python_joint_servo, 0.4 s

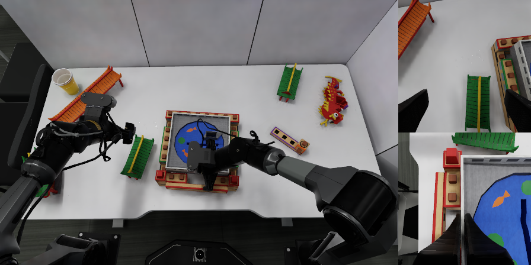R joints 46 102 -56 45 31 -79, 226 22 109, 3 56 -83, 100 -5 0, 3. L joints -11 73 -50 0 38 0, 319 247 202, 51 -9 -86, -18 -98 0, 98. Camera 2 -5 852, 42 2 -91, 1 -100 -2
right.servo_j([0.794, 1.784, -0.974, 0.784, 0.535, -1.384])
right.gripper.move(0.003)
left.servo_j([-0.197, 1.277, -0.866, -0.002, 0.659, 0.002])
left.gripper.move(0.098)

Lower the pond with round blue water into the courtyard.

right.servo_j([0.796, 1.832, -0.954, 0.846, 0.489, -1.457])
right.gripper.move(0.000)
left.servo_j([-0.195, 1.274, -0.870, 0.002, 0.655, 0.002])
